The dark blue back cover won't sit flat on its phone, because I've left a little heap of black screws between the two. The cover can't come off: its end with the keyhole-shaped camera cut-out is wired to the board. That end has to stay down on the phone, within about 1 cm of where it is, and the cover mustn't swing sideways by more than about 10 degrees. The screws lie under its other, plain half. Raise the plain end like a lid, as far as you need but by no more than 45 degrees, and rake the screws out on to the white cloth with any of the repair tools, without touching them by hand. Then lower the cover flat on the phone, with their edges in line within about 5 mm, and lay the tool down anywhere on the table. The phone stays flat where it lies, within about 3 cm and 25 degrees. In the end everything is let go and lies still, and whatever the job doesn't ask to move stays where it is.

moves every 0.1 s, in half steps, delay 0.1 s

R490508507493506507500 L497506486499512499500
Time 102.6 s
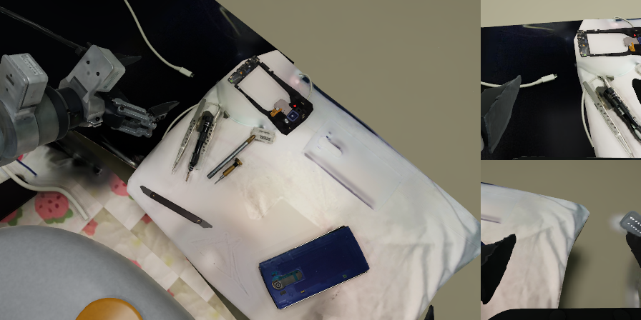C576 R570660242537557574589501455092e488594118 L469667328561562549564498423092e351607236

R480516517486514514500 L495510472497526497500
R467512535484516518500 L483520463496534499500
R464512538484518521500 L482522459496536499500
R464512538484520521500e549520533 L482524459496536499500e446462567
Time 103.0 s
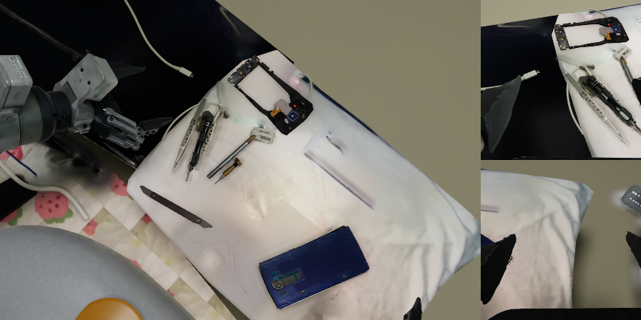C576 R566665244537569562583504445092e489598122 L469668321571561535548495412092e344603242

R463512539484520521500e622480513 L482524459494538497500e454464570
R463518534477514520500 L483526455494538497500
R464520532477514520500 L483526457496538499500
R467518535480516520500 L485524456496538499500
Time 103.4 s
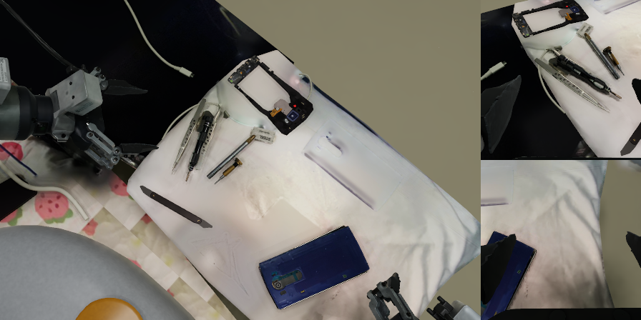C576 R558669250532583546572510432092e506598129 L466672312580559512522491403092e336596255

R470520532480518520500 L485522459496538499500
R469522534479518521500e549526587 L485524456494538497500
R469522534479520521500e532532592 L486522460494538497500
R471522534480520520500 L483524460496538499500
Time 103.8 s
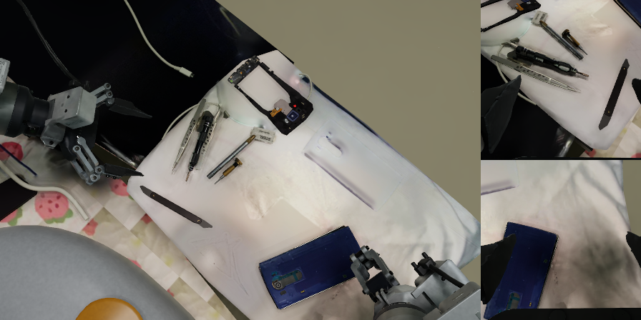C576 R550675255522594525559508419092e518603146 L464676301581557484490486401092e336594267

R470522532480518520500 L485522464496536499500
R481514521487512513500e529502553 L487518479497522500500
R487510518491510511500e542486540 L490516484497518500500
R490514510487510510500 L492512474496520499500
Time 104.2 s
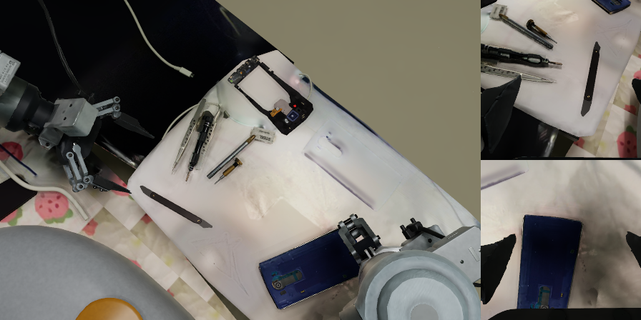C576 R545677260514598515550506414092e521607160 L462678296577555468472484405092e338594274

R487514515490510510500 L493512482499518499500
R486512514491508508500e531488534 L493512484500516500500
R491508508493508507500e542476526 L493510487499514499500
R499506507493506504500 L494508489499512499500
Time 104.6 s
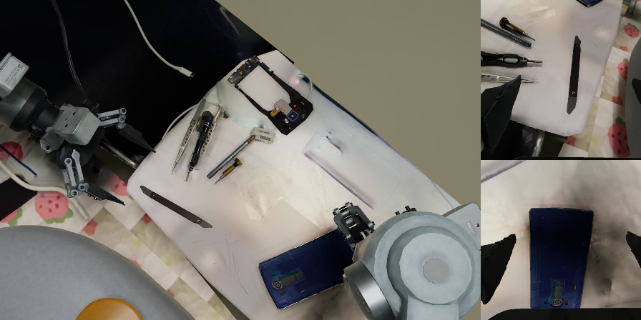C576 R542680262508599507544503410092e526606167 L461680291573553458460484410092e341596278

R494508506491506506500 L493510487499510501500
R489510508493506507500e529482527 L494506486497512500500
R494506508494506506500 L496506487499512499500
R501504501 L499506496
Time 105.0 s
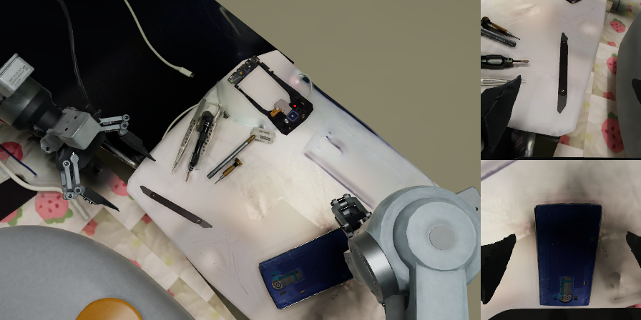C576 R540681264503600502539501408092e531603172 L460681289569553450452483414092e343597280

Re510492504 L500502497
Re510492502
hold
hold
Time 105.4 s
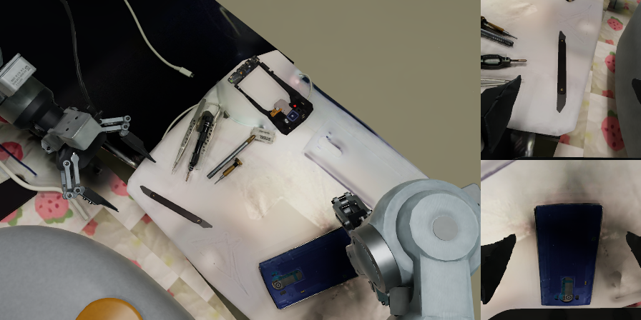C576 R540681264503600501539500408092e533602173 L460682288569553450451483415092e344597281

hold
R501518499 L506520497500500500460
R503532500500502500500 L511534497500500500460
R500534497e518484504 L510534496499500501460
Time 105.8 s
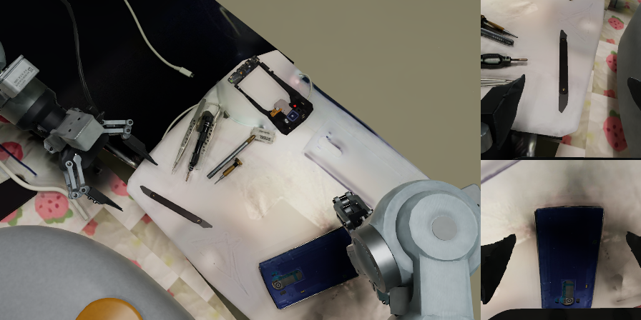C576 R541683265503600502538501408092e533601173 L461684288569552450451483415077e345598281

R497530497499502501500e527476505 L507528499500500500460
R507524496 L506524500500500500464
R504520499 L503520497500500500474
R500518497e518484507 L503516500500500500487
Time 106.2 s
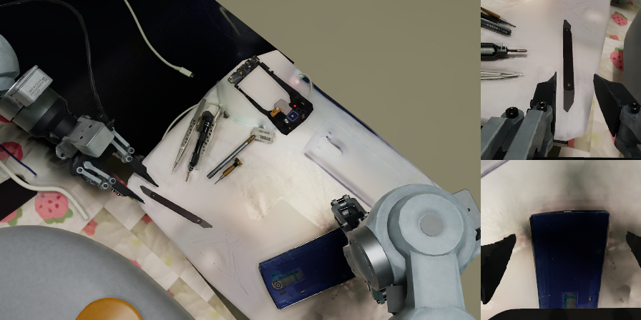C576 R541689264502600501537500407092e536599174 L462689288569552450451483415027e349601280

R497516500500502500500e524478507 L503514500
R506514497 L503514500
R501514499 L501514499
R501514499 L500514497
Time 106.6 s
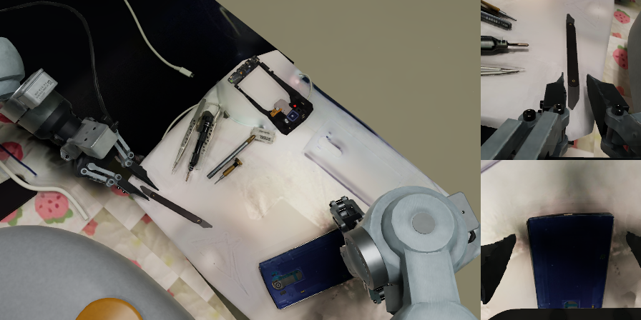C576 R541692264503600501536500407092e539596175 L463692288569552450451483415019e351603280

R497508500e511490506 L499508499
R496504499e513488504 L500504500
L499504499
L499504499
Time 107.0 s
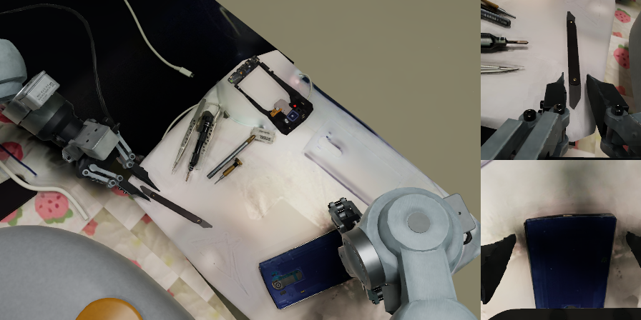C576 R541693264503600501536500407092e540595175 L463693287569552450450483415019e352603280

L499504499
L499504499
L499504499
L497504500
L497504500
L497504500
L497504500
L497504500
L497504500
R500500500500500500467 L497504500499500501482
R500500500500500500467 L497506500499500501482
R500500500500500500475 L497504497500500500488
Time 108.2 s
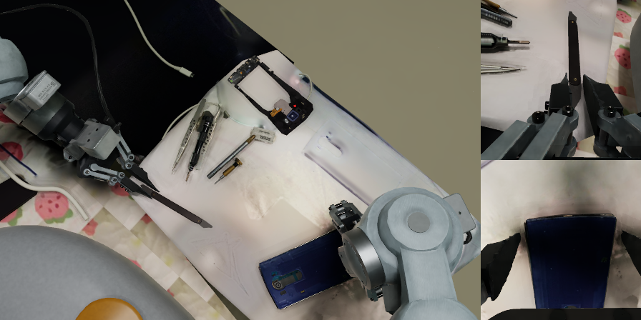C576 R541693265503600502536501407073e540595176 L464693288569552449451483415010e352603280

R500504497500500500487e507494501 L497504497501500501490
R500502497500500500487e507494501 L497504497501500501490
R500502497499500499487 L496504499501500501490
L494504497
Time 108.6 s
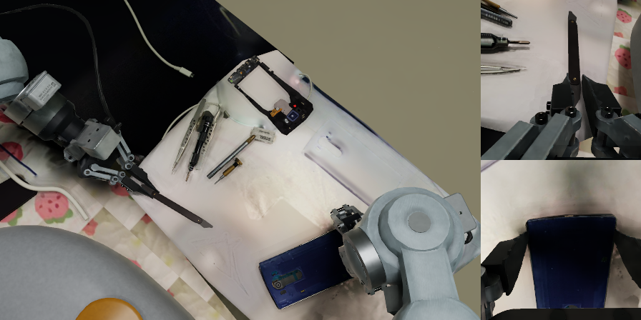C576 R541693265503600502536501407073e541594176 L464693288569552450451483415010e352603280

L494504497
L494504497
L494504497
L494504497
L494504497
L494504497
L493504499
L493504499
R500494500503500497490 L494490497
R500486500504500493490 L494476497
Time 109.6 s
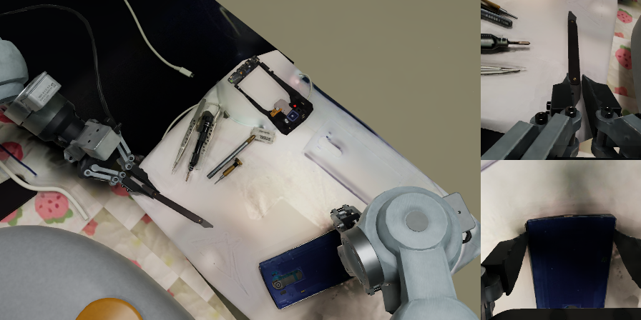C576 R541693265504600502536500407073e541594175 L463693287569552450451483415010e352603280

R500480500506500489490 L513464502500504500490
R497476503507500485490 L534456506500508497490
R494472503509500483490e513484487 L559468506500512494490
R490470501509498483490e516480487 L574484504499516496490
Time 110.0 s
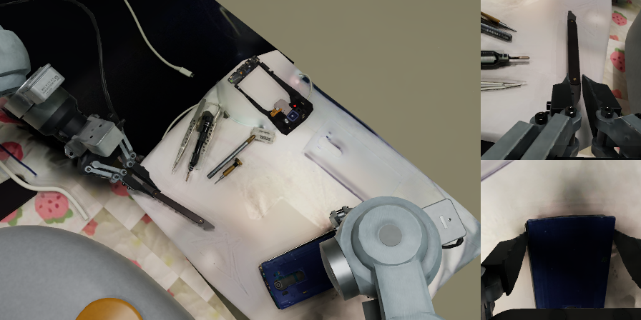C576 R541690264513599505535500406073e541594173 L466688287567553447448482416010e353603282

R496478504506498489490 L551494501499510496490
R494478506507498490490 L548498506500510497490
R499472504507500485490 L557504503499514499490
R490480501504498490490 L557492506499510496490
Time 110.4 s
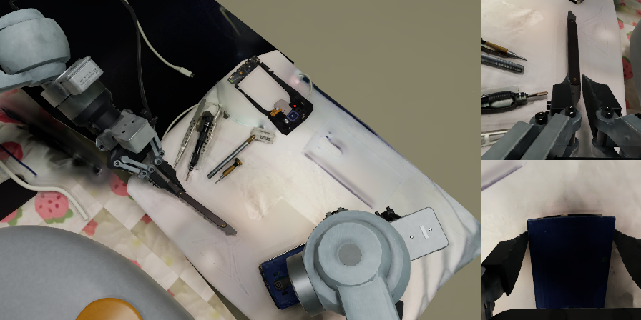C576 R541685264524597509536500407073e543592171 L477688287562552441440482422010e364607286

R487480504507498490490e510488499 L548496506500508497490
R494476503509500486490e511486500 L548502503500512500490
R493478504506498489490 L554494503499510496490e558500533
R493482504506498492490 L542496506500508497490e546494533
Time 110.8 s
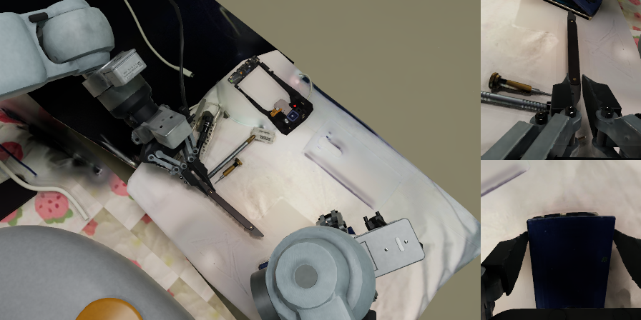C576 R540682263532594512536500407073e544590170 L489687287558550436434483427010e377610291

R497482506506500492490 L528504503500508500490
R493486501504500493490 L533496502499508499490
R493488501504500493490e508490506 L525496503
R493492504e511488509 L516498504
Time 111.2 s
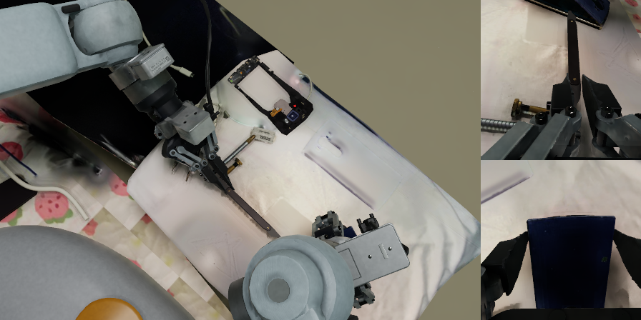C576 R539680263538591515536501407073e544590170 L495688288555550433430483430010e386609296

R499490504501498496490 L513498502500504500490e513490519
R503488503503500494490 L514496500e517488523
R499490504504500496490 L517494506500504497490
R496490504504500496490 L513498504
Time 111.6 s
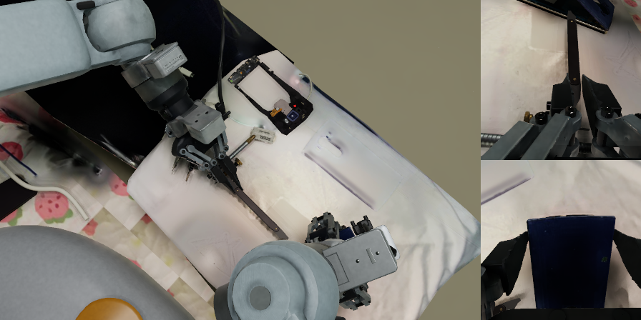C576 R539679263541590516536500407073e545589171 L498688288553550432429483432010e389609298

R496492501e508490509 L516496502499502499490
R494494503e511486511 L513494499
R501492507 L507494501e506492514
R503492506 L503496500e501492513
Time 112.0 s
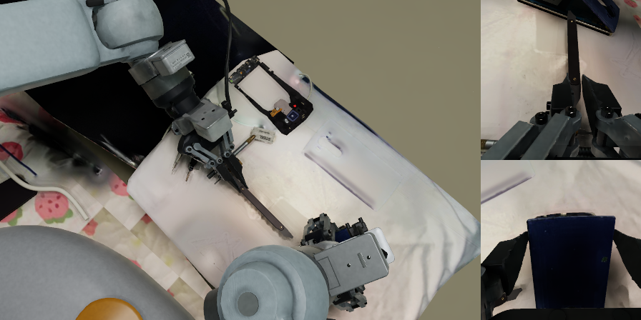C576 R538678263542589517536500407073e546588172 L500688288553549431428483433010e392608299

R501494504 L499498504
R501494504 L501496504
R501494504 L501494504
R503494506 L501494504
R501496504 L501494504
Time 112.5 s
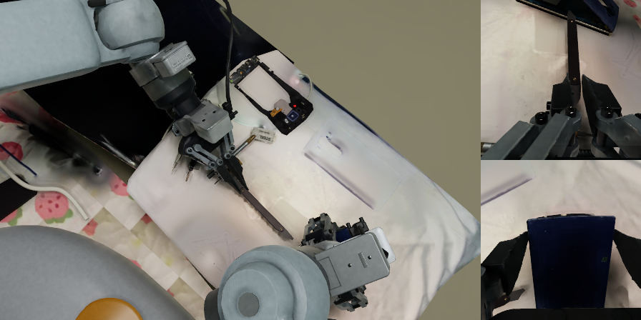C576 R538678263542589517536501407073e546588172 L500688288553549431428482433010e392608300

R501498504 L501494504
R501498504 L501494504
L501494504
L501496501
L503496500
L503496500
hold
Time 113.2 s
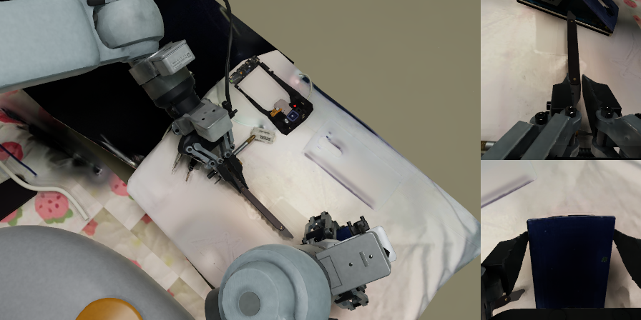C576 R538678263542589517536501407073e546588172 L500688288553549431428483433010e392608300

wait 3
L516502485503502500490
L530504468506502503490
L539502454504502504490
L536500454
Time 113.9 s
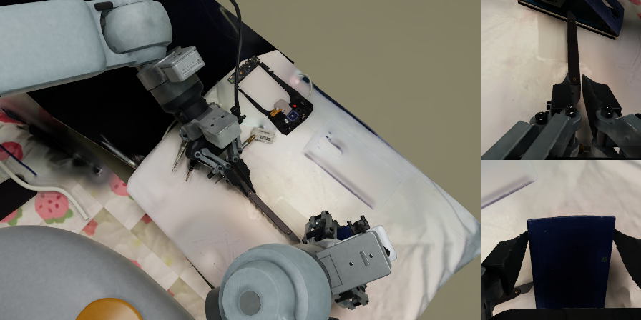C576 R538678264542589517536501407073e546588172 L505688284552552432428483432010e394608299

L526504463503502503490
L520504472
L513502479
L511502483501502501490
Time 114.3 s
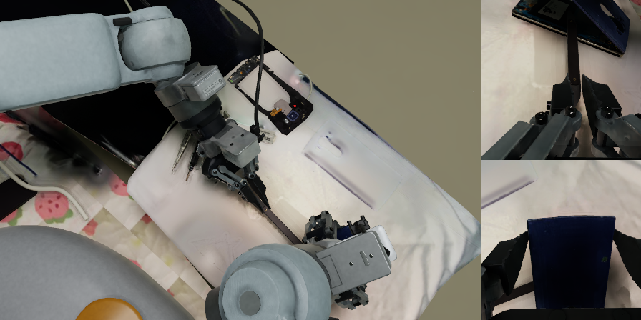C576 R538678264542589517536501407073e546588172 L509688279551553432428483433010e396609298

L510504485
L514502483
L511502483501502501490
L510504485
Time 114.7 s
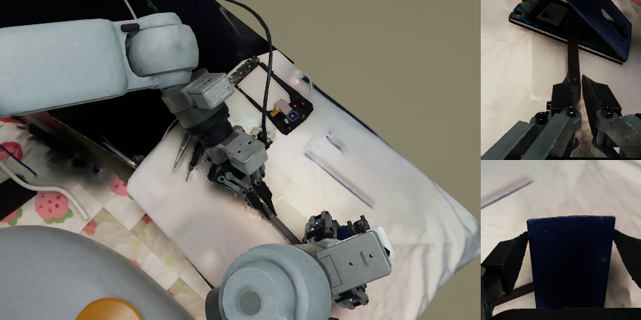C576 R538678264542589517536501407073e546588172 L511689277550554432428483433010e397609297

L511502486
L510502487501500501490
L504502493
L501502493
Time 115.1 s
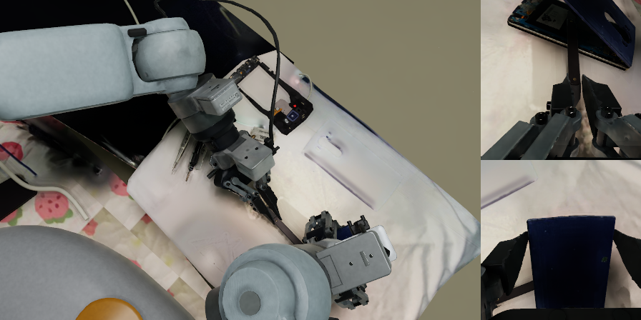C576 R538678264542589517536501407073e546588172 L513689276550555433428483433010e399610297

L497504494
L497504494
L499504496
L499504496
L499504496
L499504496
L499504496
L499504496
L499504496
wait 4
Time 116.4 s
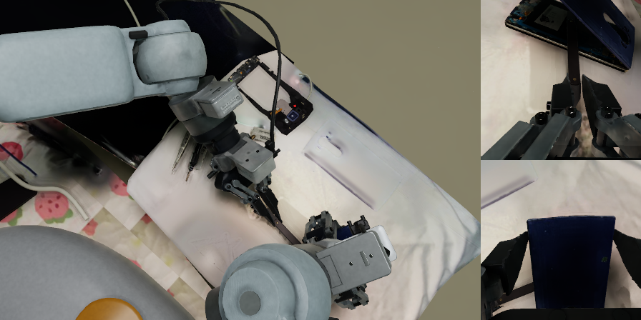C576 R538678264542589517536501407073e546588172 L513689275549555433428483433010e399610297

hold
L506502503501500501490
L513504504503502503490
L517504509
L515504510504500501490
L520506514
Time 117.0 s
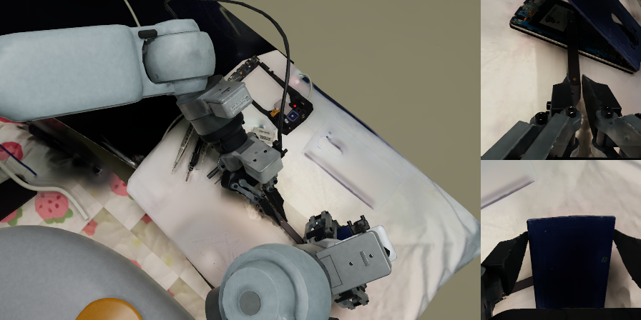C576 R538678264542589517536501407073e546588172 L515690275548557433427483433010e402609297

L530502519
L544500527503500503490
L549500530
L556500532
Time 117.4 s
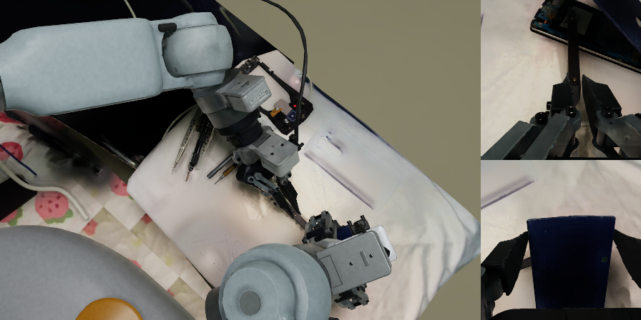C576 R538678264542589517536501407073e546588172 L524690279547559434428484433010e412608298

L549502533503500503490
L541504530
L531502526
L517504517e530480513
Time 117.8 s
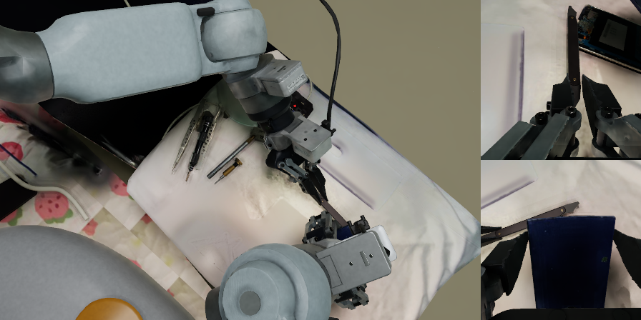C576 R538678264542589517536501407073e546588172 L533690284547560435427484433010e424604299

L518482516e518480519
L524462519499500499490
L520466514
L510486507
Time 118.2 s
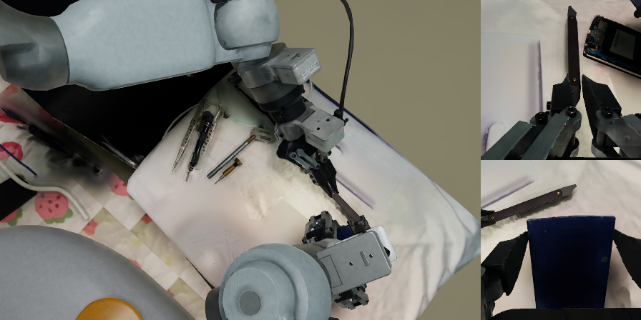C576 R538678264542589517536501407073e546588172 L536686286547559435428483433010e428601301

hold
hold
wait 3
L482500493
L461506485
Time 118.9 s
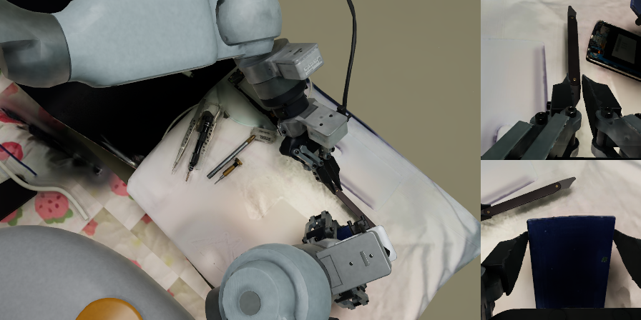C576 R538678264542589517536501407073e546588172 L536686286547559434428484433010e427601301

L439512478
L435508474
L458500480
L473506484
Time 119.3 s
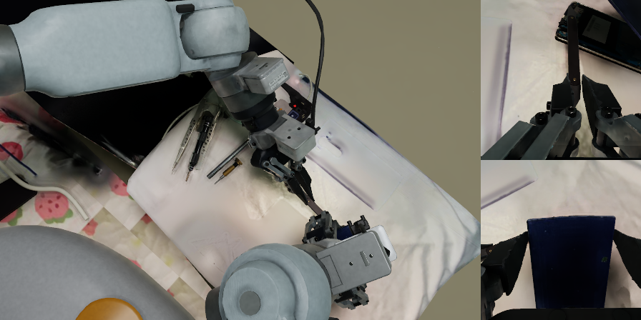C576 R538678264542589517536501407073e546588172 L524689282547559434428483433010e413605302

L476512487503500500490
L480518494e482498507
L494512500e498494510
L514504509504500501490
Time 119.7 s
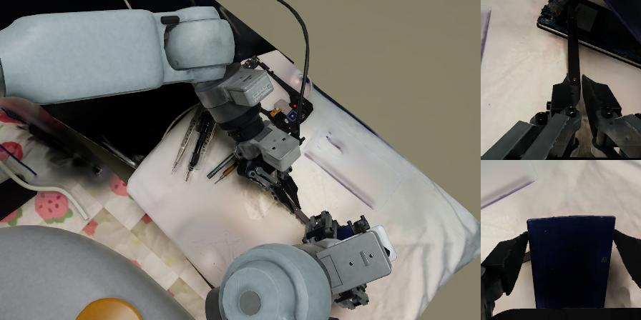C576 R538678264542589517536501407073e546588172 L521691280547559435428483433010e410606302

L522502514
L534502517503500503490
L539502523504500504490
L545504529
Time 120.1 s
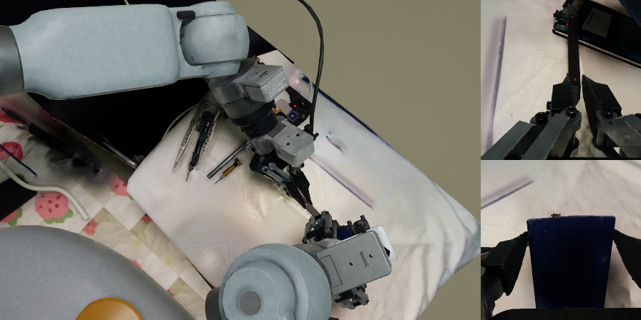C576 R538678264542589517536501407073e546588172 L527691283546561436428484432010e416604302

L545504529
L527506521
L520506520
L521506519503500503490
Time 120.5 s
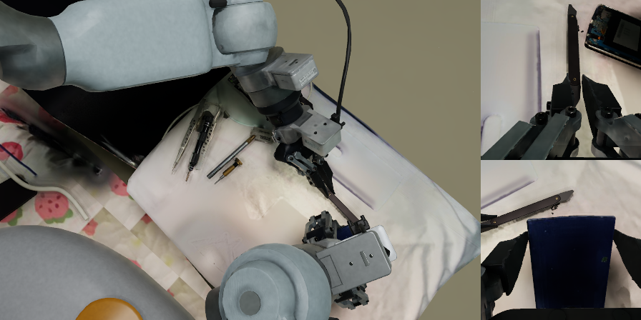C576 R538678264542589517536501407073e546588172 L535691287546562436428484432010e429600301

L527502519
L520502514
L507488513
L506468511
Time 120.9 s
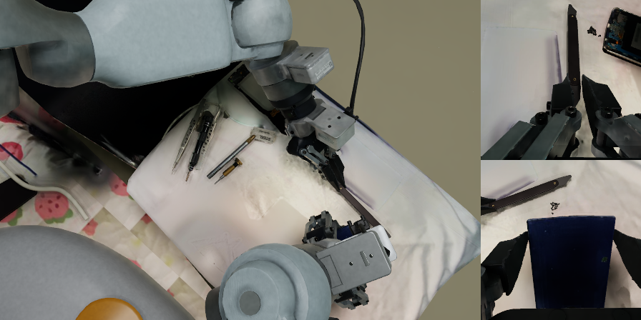C576 R538678264542589517536501407073e546588172 L539690289546563437428484432010e435597301

L507472507e490490521
L507486501e500490511
hold
L497502503
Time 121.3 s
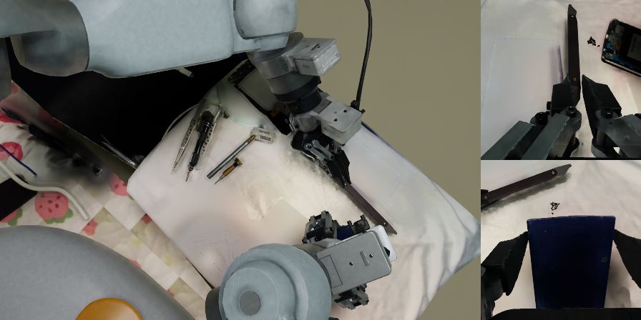C576 R538678264542589517536501407073e546588172 L540686289546563437428484432010e434596303

L497502503
L497502503
L497502503
L497502503
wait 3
R504510501496498507490 L497506503499500499490
R507522504491498514490 L496512504497500497490
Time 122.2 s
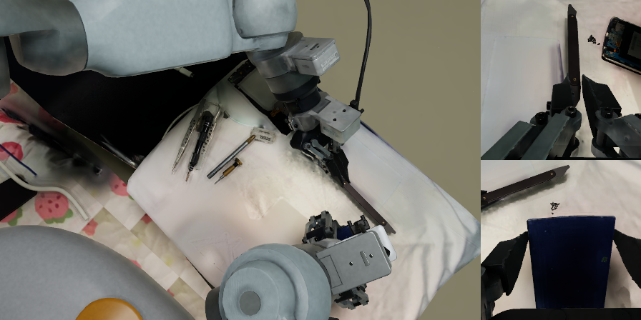C576 R538678264541590517537501407073e546587173 L540687290546563437428484432010e434596303

R520528506491500520490 L496516507494500497490
R520534506490502524490 L499516507494500497490
R521534502488502523490 L498516510
R518530504490502521490e511488520 L497514508497498500490
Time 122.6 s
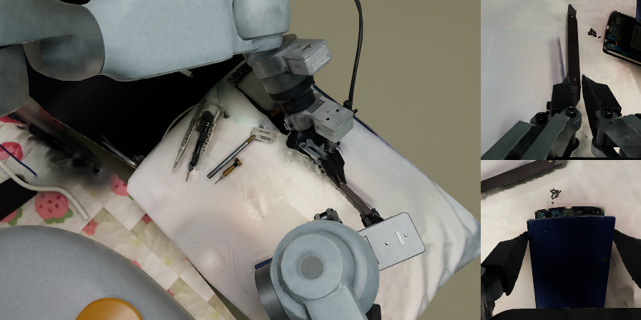C576 R539685264526596511538500407073e547586174 L539690290546560435427484433010e440595300

R511522503493502515490e511486517 L500508506
R516518502494502511490 L501506504
R504518499494500511490 L500506503
R507516499496500510490 L501504501
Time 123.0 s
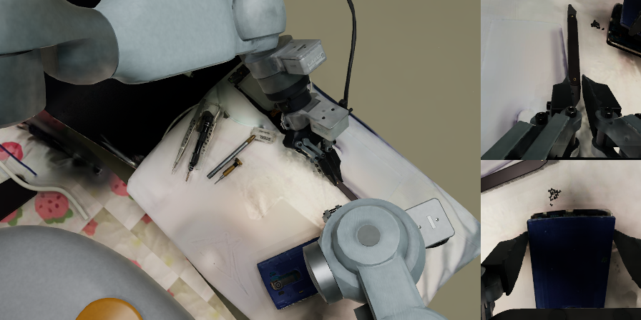C576 R540689265514599505537500407073e549585177 L538692291547560435428484433010e444593298

R506512503497500508490 L503504500
R506512500496502507490 L501506501
R504512501496502507490 L503506500
R504508501497500506490 L501504501
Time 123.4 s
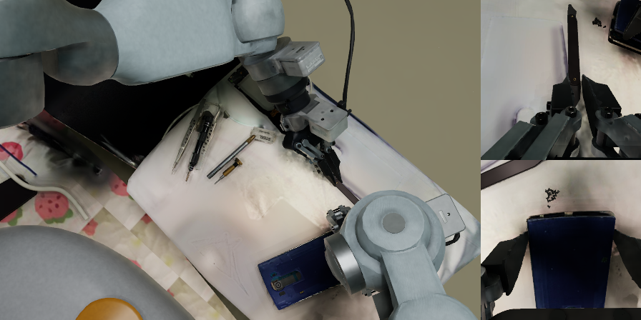C576 R540692265507600502537499407073e549585179 L538693291548560435428484432010e444593298

R504504501e507490507
Re507490504
R503502497
R501502496
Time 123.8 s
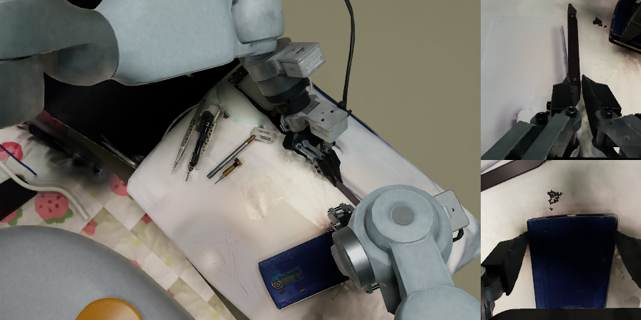C576 R540693265505600502538500407073e549584180 L539693291548560436428484432010e444593298

R503502497
R503502497
R503502497
R501502496
R501500496
R501500496
R501502496
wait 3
R501500496 L500500500500500500490
R503498494
R501498496
hold
hold
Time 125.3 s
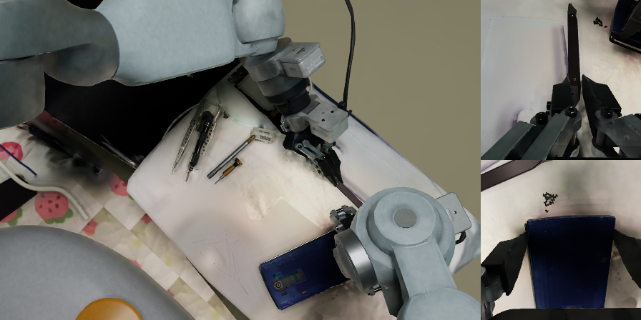C576 R541693264506600502537499407073e549584180 L539693291548560436428484432010e444593298

hold
R497500500501500501521 L500500500500500500516
R499498501501500501521 L500500500500500500516
R500498500500500500517 L500498500500500500514
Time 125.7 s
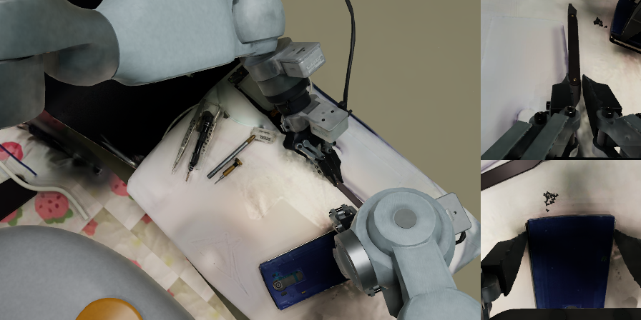C576 R541693264505600502537500407086e549584179 L539693291548560436428485432019e443593299

R499496501500500500507 L499498499500500500506
R499482501 L496486501
R499468501 L494476503
R503450506503500494500 L490450510
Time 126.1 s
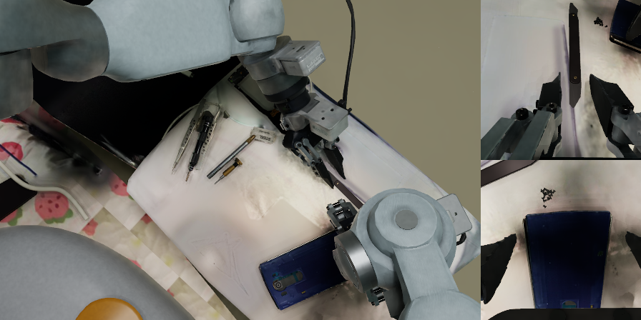C576 R541690264505600501537499407092e550582179 L537692293548561437429484431024e437594302

R501438507504500493500 L490430513
R497434508504498493500e520468492 L486420522
R500434506506500492500e521464493 L486420522
R499460504503498494500 L494448508
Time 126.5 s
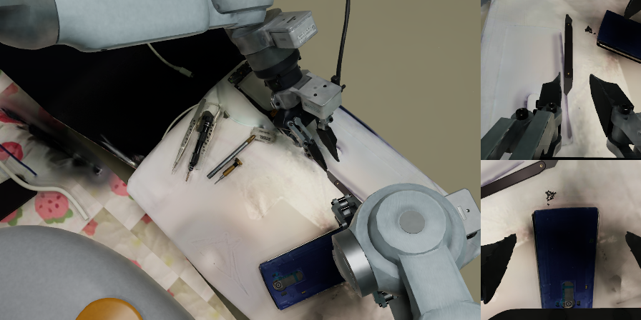C576 R541679264510599503536499407092e552579177 L534681298547561437429484431024e427594309

R496486501 L504474499
L506488492
L504492496
L503494497
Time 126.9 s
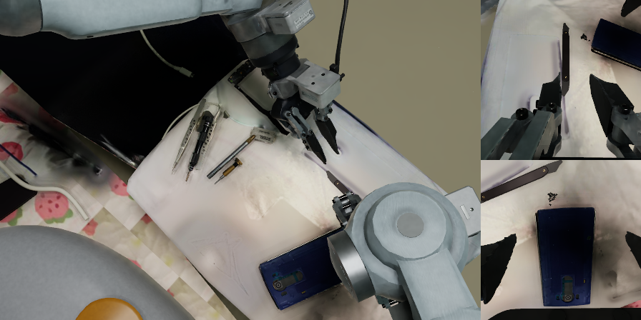C576 R541676264512599504537499407092e554576177 L533677298548561436428485432024e423593312

L503494497
L503494497
L503494497
L501494499
L501494499
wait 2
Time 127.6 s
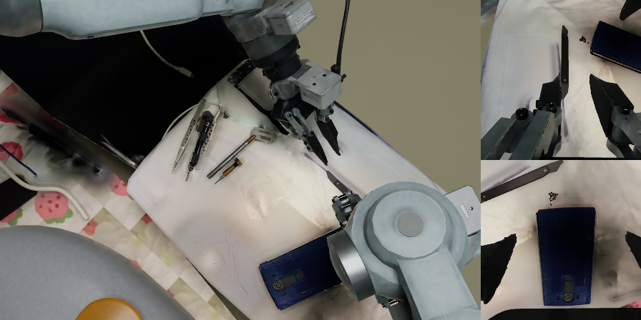C576 R541676264512599504537499407092e554576177 L533676298548560436428485432024e423593312

hold
hold
hold
hold
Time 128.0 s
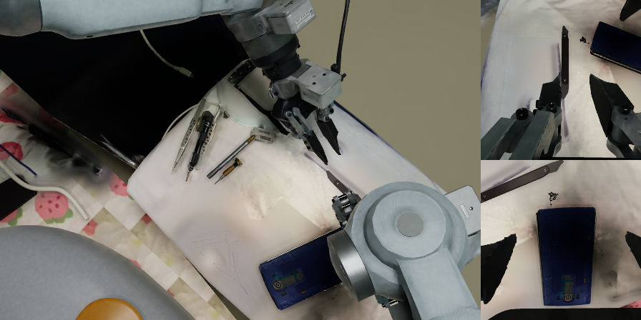C576 R541676264512599504537499407092e554576177 L533676298548560436428485432024e423593312

hold
hold
hold
hold
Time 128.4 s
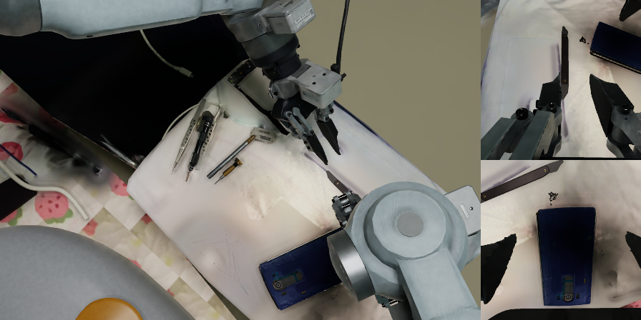C576 R541676264512599504537499407092e554576177 L533676298548560436428485432024e423593312

hold
hold
hold
